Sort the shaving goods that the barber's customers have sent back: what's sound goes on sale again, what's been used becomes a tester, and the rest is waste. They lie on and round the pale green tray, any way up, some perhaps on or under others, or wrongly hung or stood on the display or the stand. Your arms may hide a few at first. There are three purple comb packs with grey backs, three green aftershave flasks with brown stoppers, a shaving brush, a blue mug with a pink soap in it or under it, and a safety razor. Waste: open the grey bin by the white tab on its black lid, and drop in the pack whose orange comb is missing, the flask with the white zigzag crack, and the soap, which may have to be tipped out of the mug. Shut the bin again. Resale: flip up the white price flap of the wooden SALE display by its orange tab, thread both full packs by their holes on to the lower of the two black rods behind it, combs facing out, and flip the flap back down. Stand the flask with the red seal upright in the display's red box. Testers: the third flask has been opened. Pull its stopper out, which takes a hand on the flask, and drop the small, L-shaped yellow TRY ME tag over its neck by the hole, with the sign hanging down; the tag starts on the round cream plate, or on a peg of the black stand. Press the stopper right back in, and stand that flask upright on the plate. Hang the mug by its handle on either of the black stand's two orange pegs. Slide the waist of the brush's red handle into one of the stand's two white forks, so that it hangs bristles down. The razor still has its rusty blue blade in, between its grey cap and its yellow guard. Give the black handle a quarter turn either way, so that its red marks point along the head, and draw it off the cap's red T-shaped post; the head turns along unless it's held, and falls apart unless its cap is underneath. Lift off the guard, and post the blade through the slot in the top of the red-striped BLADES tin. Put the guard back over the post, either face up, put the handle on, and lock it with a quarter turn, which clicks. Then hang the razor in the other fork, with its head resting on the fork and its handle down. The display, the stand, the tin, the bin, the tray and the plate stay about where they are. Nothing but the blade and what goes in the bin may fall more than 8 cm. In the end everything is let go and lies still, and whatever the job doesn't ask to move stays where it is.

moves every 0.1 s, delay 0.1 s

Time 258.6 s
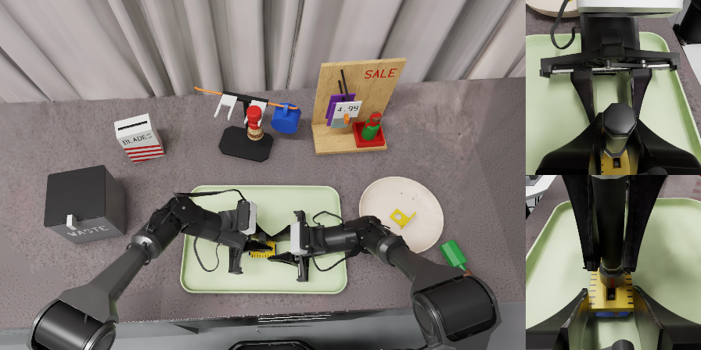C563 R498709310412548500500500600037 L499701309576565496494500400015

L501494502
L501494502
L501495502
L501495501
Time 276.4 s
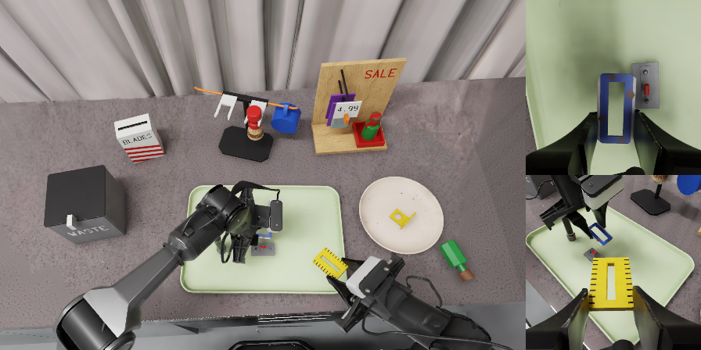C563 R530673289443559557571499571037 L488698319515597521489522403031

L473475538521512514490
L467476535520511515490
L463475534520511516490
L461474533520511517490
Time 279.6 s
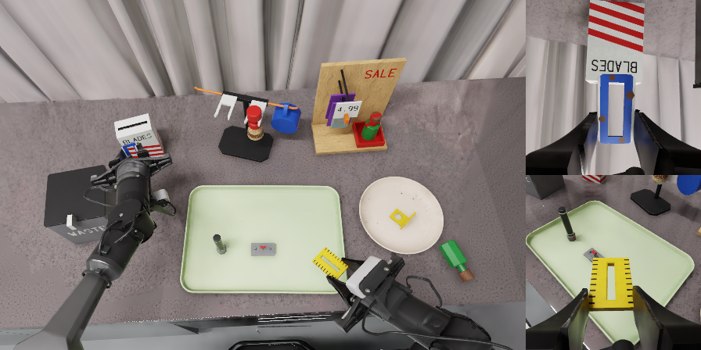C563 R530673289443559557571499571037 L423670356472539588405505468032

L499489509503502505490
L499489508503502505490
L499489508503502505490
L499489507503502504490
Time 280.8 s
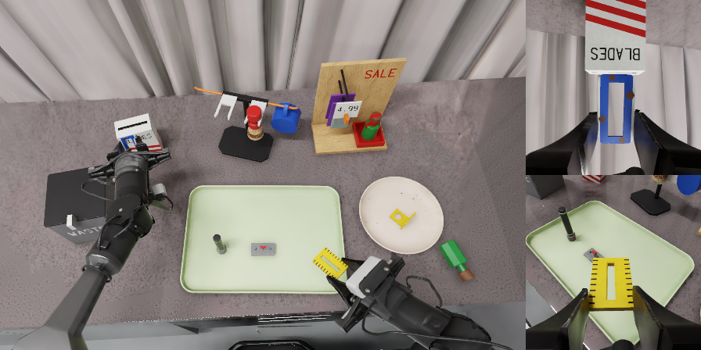C563 R530673289443559557571499571037 L423667358473535590405502470032

L497494519499502500490
L495489526500502500490
L494487527
L494489528
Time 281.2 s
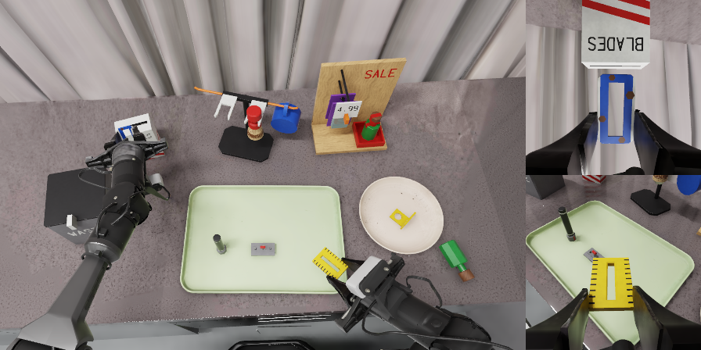C563 R530673289443559557571499571037 L421665365473535590404501471032

L494493529
L495495530501502499490
L495495530
L498493525503502499490
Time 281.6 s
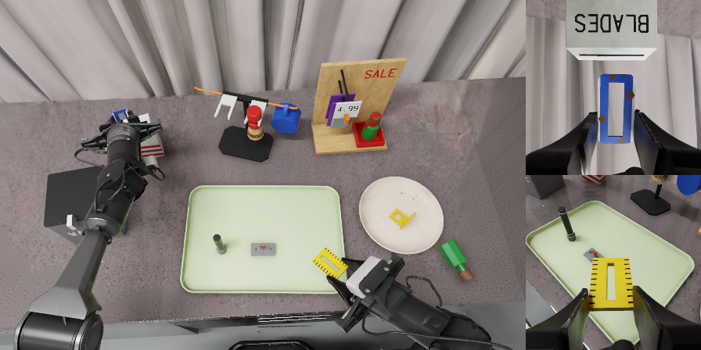C563 R530673289443559557571499571037 L417665375472536589405501469032

L500492520503502499490
L502495511503502498490
L504497505503503498490
L505499501503503498490
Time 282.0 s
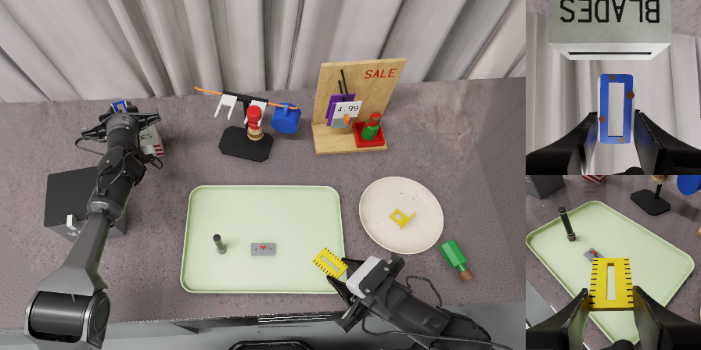C563 R530673289443559557571499571037 L415666381471536589405500469032

L505501500503502498490
L505502499502502499490
L505501499502502499490
L505499498502502499490
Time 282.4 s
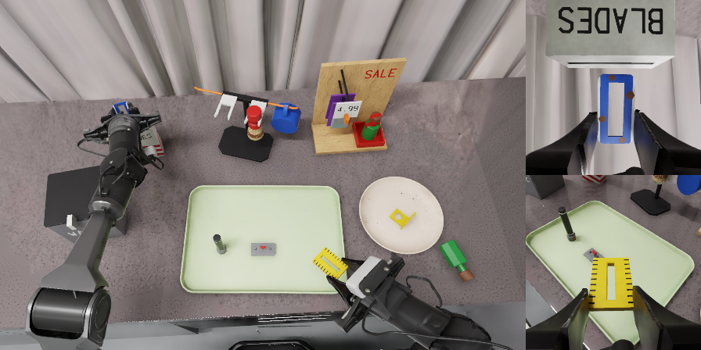C563 R530673289443559557571499571037 L414669382471535589405500469032

L505499497502502498490
L506499497502502498490
L506500497502502498490
L505500497
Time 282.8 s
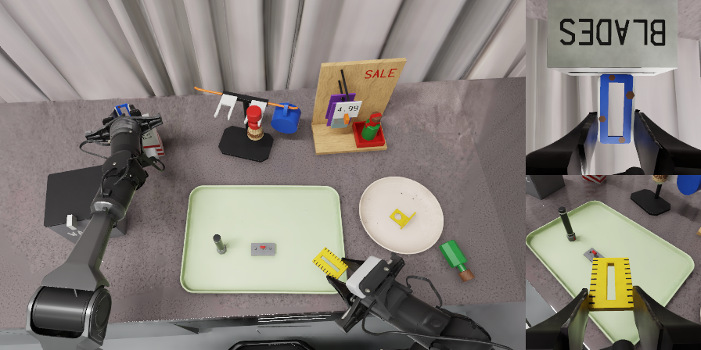C563 R530673289443559557571499571037 L415670382472534590405501470032

L505502497
L504504497
L504506496
L503509495499501499490
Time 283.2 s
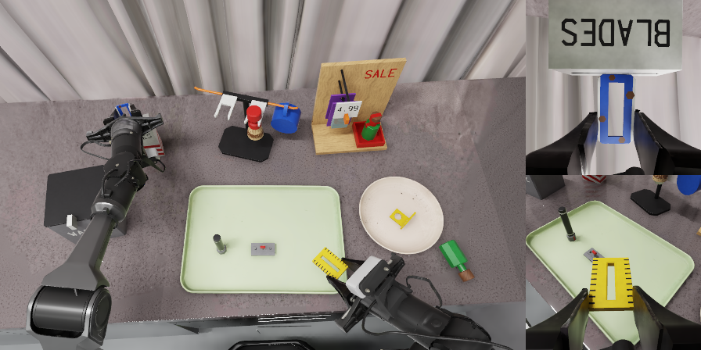C563 R530673289443559557571499571037 L415670382472532590405501470032

L503511494
L503511494497500498490
L503511494497500498490
L502511494497500498490
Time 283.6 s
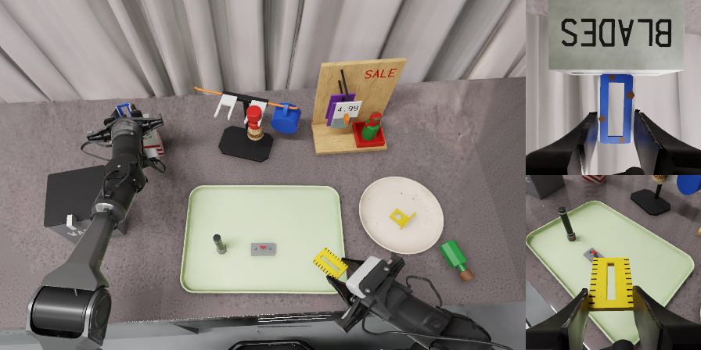C563 R530673289443559557571499571037 L415670383473531591404501471032

L502511495497500498490
L502511495497500498490
L502511494497500498490
L502510495497500499490
L501510496
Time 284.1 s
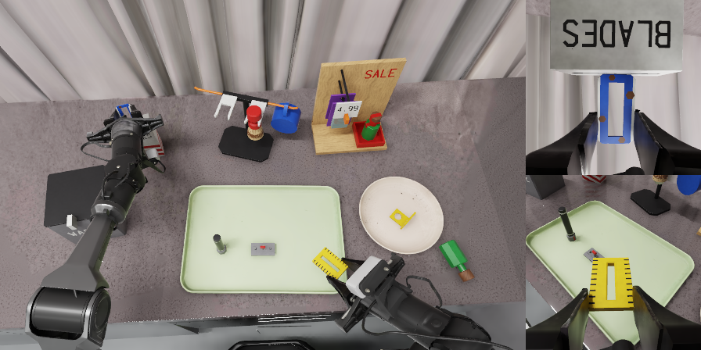C563 R530673289443559557571499571037 L415670382473532591404502471032

L501509498
hold
L501483502504500500490
L501480502505500500490
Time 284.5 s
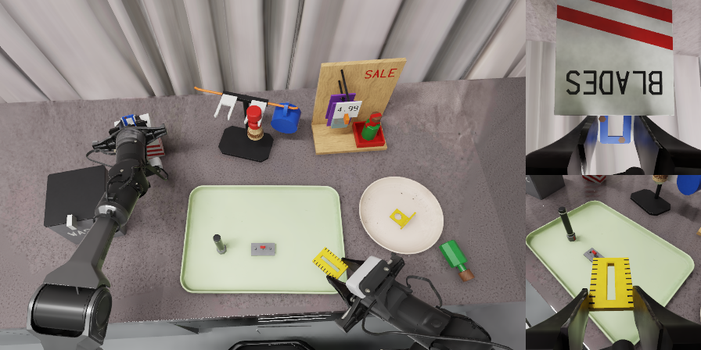C563 R530673289443559557571499571037 L416678381473538588404501471032

L500483502504500500490
L500487501503500500490
L499490500
L499493499
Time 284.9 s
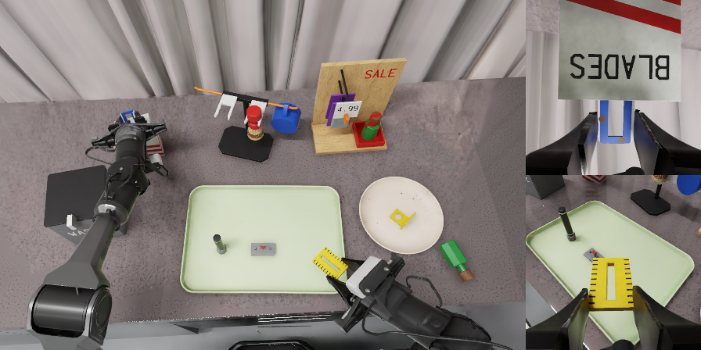C563 R530673289443559557571499571037 L416675381474536590404502471032

L499496499
hold
hold
hold
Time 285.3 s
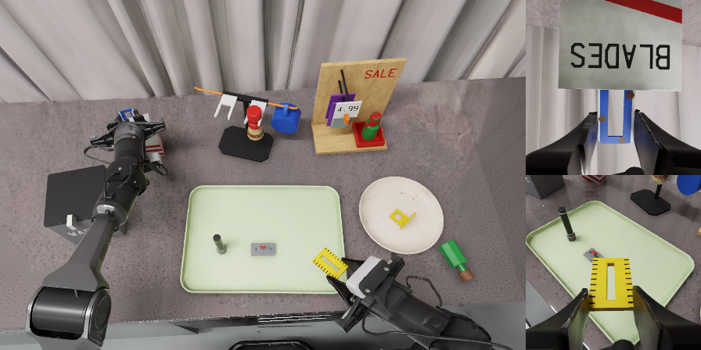C563 R530673289443559557571499571037 L416674381474535590404503471032

hold
R490499510506499502490 L500504500
R480498520512498505490 L500506500501500500490
R469505521514495505490 L500510499
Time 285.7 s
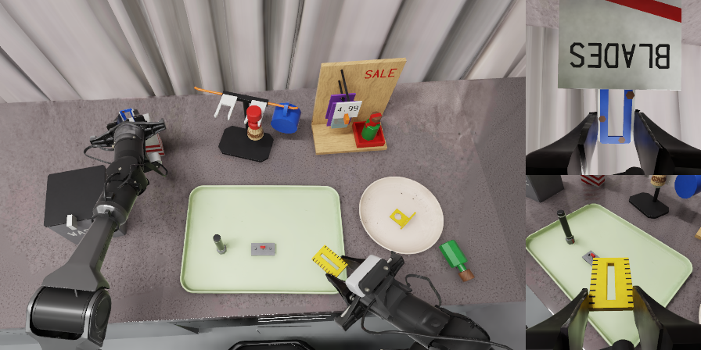C563 R529672291443556559571498571037 L416674381473534590404502471032

R463514518513493504490 L500514498
R462518513512491502490 L500515497
R463521509510489502490 L500512498
R464523505509487501490 L499509498
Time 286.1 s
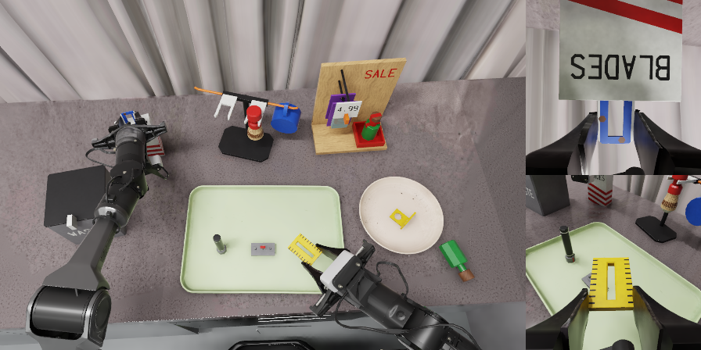C563 R517677297437546562566491575037 L417676381474533591404502472032

R464524503508486501490 L498507499
R474516501506489501490 L498506499
R479515503505491502490 L498506499498498500514
R486510501503490501490 L497506499498498500513
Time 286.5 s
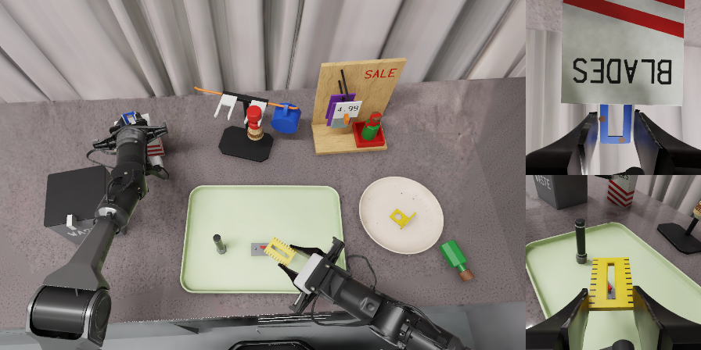C563 R507686300430544557557485581037 L417676381475533591404503473033

R483517503501485501490 L497506499498498500509
R487515501499487500490 L497504499
R487517501497483500490 L499500488
R490516506496483500490 L501497477499497500500
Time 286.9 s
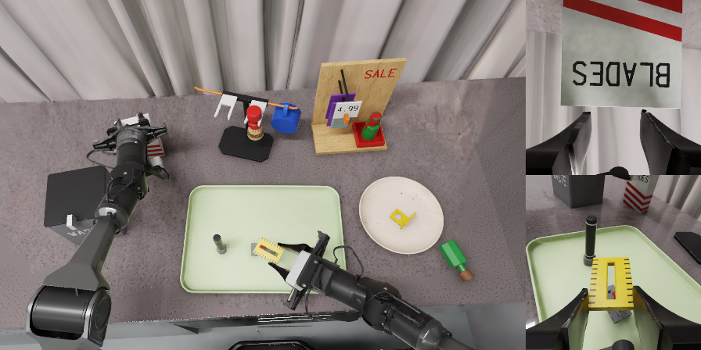C563 R501692302423543548545483588037 L417677380474534590404503472043

R495510511495484500490 L506495465498496497500
R498504511495485501490 L510492460497495494500
R501499508497491501490 L507495471497497495500
R502497508497493501490 L512502473495496492500
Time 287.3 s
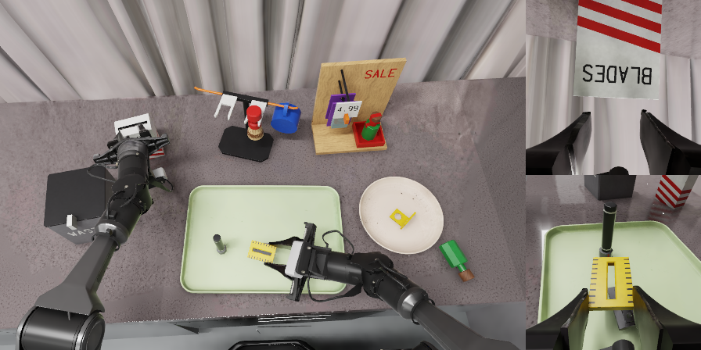C563 R498697304416546527524488596037 L419675370472537588406506468043

R503496510497494501490 L519508472493496488500
R504495511497497502490 L519509476493497489500
R504495510498497502490 L520513478492497486494
R503496511498496502490 L520517478490497484494
